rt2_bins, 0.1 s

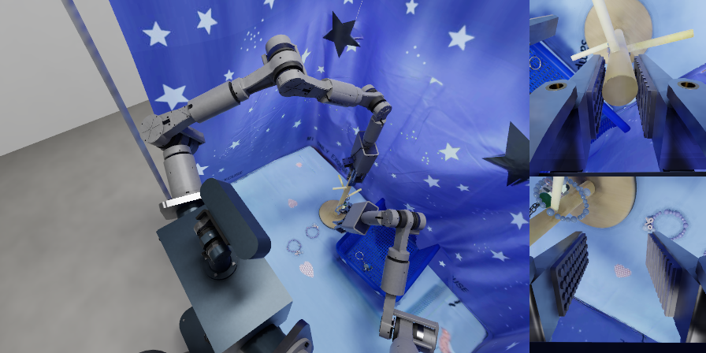R 418 44 168, 13 46 -88, -87 -37 -33, 39. L 502 106 268, 0 1 -100, 53 85 1, 19. Camera -81 -212 1117, 32 48 -82, 83 -56 0

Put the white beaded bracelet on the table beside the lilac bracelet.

0 139 126 129 134 144 101 128 128 128 128 128 128 128 214
